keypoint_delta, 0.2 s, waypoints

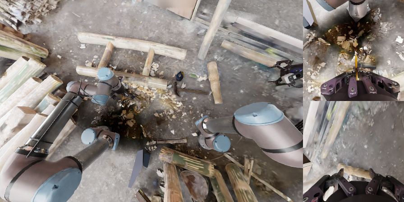R 786 644 346, -16 94 32, 7 33 -94, 88. L -224 790 255, 12 99 -7, -80 14 59, 7. Camera 969, -2 97 25, 100 2 0

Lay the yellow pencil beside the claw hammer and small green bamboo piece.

R500500500501500500500500500 L538479546509498506495501509
